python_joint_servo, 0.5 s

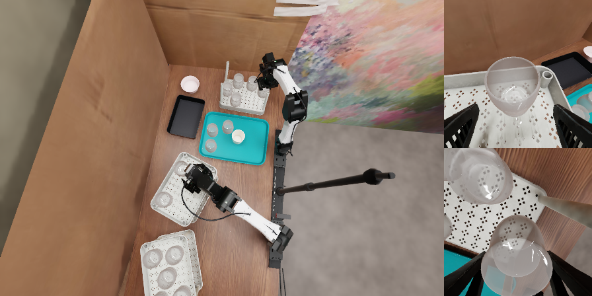R joints -69 106 91 -71 -1 1, 137 -597 151, 5 -11 -99, -93 -36 0, 60. L joints -29 104 101 -27 0 0, 475 -15 325, 75 -43 -51, -50 -87 0, 80. Camera 314 125 1310, 3 -27 -96, -99 -11 0
right.servo_j([-1.199, 1.843, 1.584, -1.231, -0.019, 0.019])
right.gripper.move(0.060)
left.servo_j([-0.515, 1.812, 1.759, -0.480, -0.002, 0.006])
left.gripper.move(0.080)

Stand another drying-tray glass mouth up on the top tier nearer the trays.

right.servo_j([-1.133, 1.726, 1.723, -1.339, -0.120, 0.083])
right.gripper.move(0.041)
left.servo_j([-0.503, 1.750, 1.746, -0.568, 0.089, -0.118])
left.gripper.move(0.090)
